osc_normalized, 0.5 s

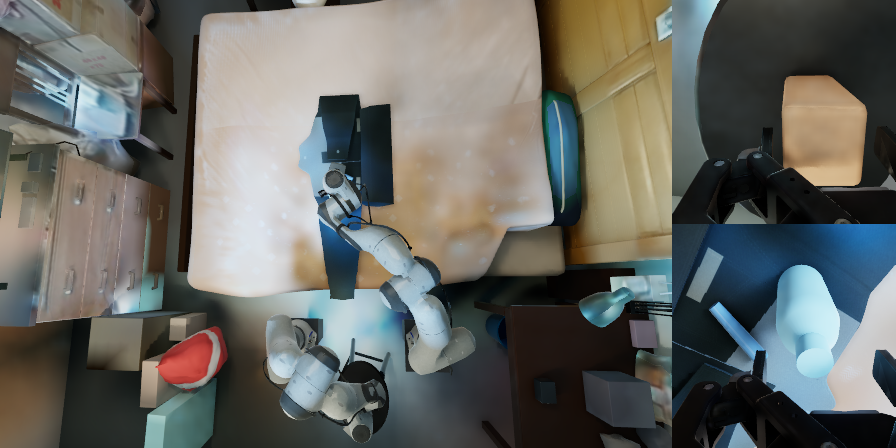R 679 118 177, 16 11 -98, -53 85 1, 78. L -291 -2 20, 0 0 -100, 15 -99 0, 75. Camera 264 -26 1721, 16 8 -98, 0 -100 -8

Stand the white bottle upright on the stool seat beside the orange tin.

[0.032, 0.018, -0.166, -0.002, -0.004, 0.005, 0.30, -0.001, 0.000, 0.088, 0.000, 0.000, 0.000, -0.75]
